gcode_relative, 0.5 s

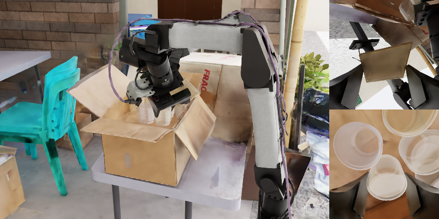R 397 -141 187, 36 -29 -89, -59 -81 3, 59. L 294 38 333, 0 -62 -78, 60 -63 50, 76. Camera 72 996 693, 25 -89 -39, -96 -27 -1

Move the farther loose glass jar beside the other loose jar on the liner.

T1 G91 G1 X-0.2 Y-0.9 Z-0.1 A0.3 B0.1 C-0.3 S73.8
T2 G91 G1 X0.0 Y0.0 Z0.0 A0.0 B0.0 C0.0 S69.9
